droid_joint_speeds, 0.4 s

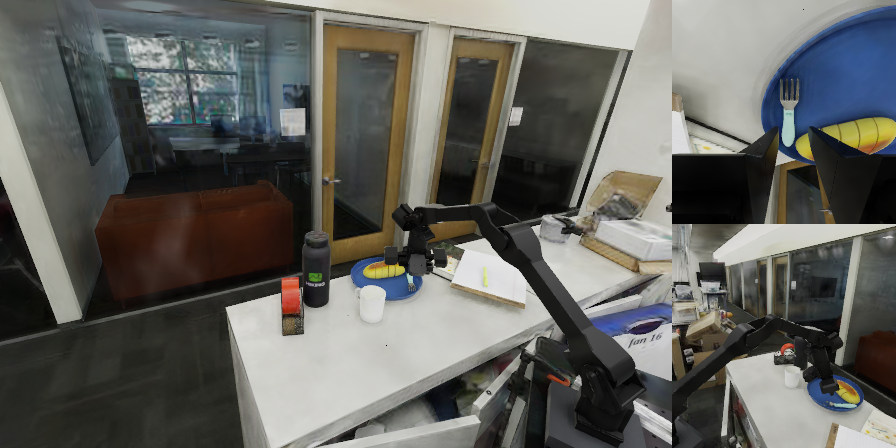R joints -29 146 123 -50 14 -148, 466 -310 73, 13 -35 -93, 90 44 -3, 28. Camera 185 596 622, 50 -77 -39, -84 -55 3

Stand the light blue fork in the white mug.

[-0.02, 0.09, 0.06, 0.03, -0.01, -0.02, 0.68]
